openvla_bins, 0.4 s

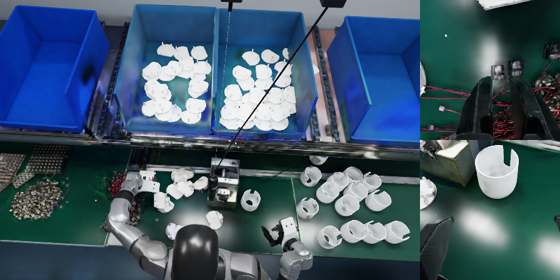R 241 321 951, -33 -29 90, 94 -23 27, 81. L -308 249 1136, -2 57 82, -6 82 -57, 13. Camera 1117, 3 -56 -83

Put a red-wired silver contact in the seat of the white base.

128 128 128 128 128 128 255 128 131 132 128 128 128 35
